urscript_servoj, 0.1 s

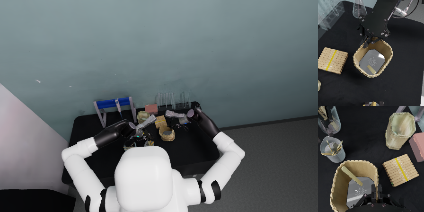R joints 64 52 -67 -83 32 25 54, 508 -136 169, 21 64 -74, 97 -21 10, 3. L joints -80 40 87 -104 -82 53 -1, 420 -1 184, 21 -53 -82, -90 -44 5, 20. Camera -111 -24 1213, 62 -4 -79, -8 -100 -1
servoj([1.1210, 0.9099, -1.1763, -1.4493, 0.5663, 0.4416, 0.9376]) # right
rq_move(243) # right
servoj([-1.4012, 0.6979, 1.5219, -1.8226, -1.4312, 0.9310, -0.0190]) # left
rq_move(182) # left

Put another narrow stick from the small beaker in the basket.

rq_move(255) # right
servoj([-1.3823, 0.7166, 1.4984, -1.8353, -1.5317, 0.9903, 0.0686]) # left
rq_move(180) # left
